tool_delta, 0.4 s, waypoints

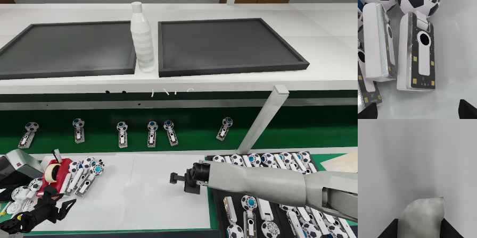R 45 823 239, -21 98 3, 9 -1 100, 35. L -499 781 174, 26 71 65, 93 0 -37, 70. Base. Camera 862, 0 78 63, 100 0 0

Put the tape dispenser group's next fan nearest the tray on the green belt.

R500500500500500500496 L506502514519496515489 B500500500
